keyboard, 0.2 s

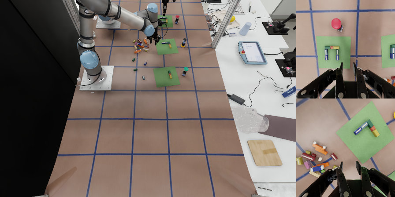R 49 958 1071, 5 100 -3, 85 -6 -53, 45. L 154 900 1404, 0 100 0, -3 0 -100, 35. Camera 1033, 0 88 47, 100 0 0

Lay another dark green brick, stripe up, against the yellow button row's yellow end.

R> a40 s31 k2 q20 L> x1
